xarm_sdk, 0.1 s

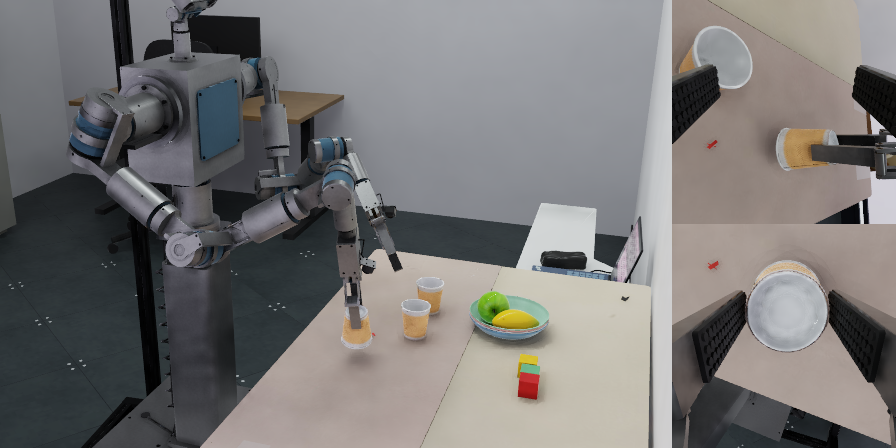R 528 -230 110, 3 23 -97, 26 -94 -21, 55. L 569 -68 180, 56 -60 -58, 0 -69 72, 85. Camera 1023 -1745 906, -32 88 -34, 94 34 0
right.set_servo_cartesian([528.1, -230.1, 110.4, -167.8, -5.2, 14.0])
right.set_gripper_position(499)
left.set_servo_cartesian([568.5, -68.0, 179.7, 128.7, -22.5, 25.8])
left.set_gripper_position(772)

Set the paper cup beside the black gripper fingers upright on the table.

right.set_servo_cartesian([529.1, -231.6, 132.0, -152.4, -2.5, 3.9])
right.set_gripper_position(477)
left.set_servo_cartesian([556.5, -71.1, 196.8, 121.5, -6.4, 32.7])
left.set_gripper_position(786)
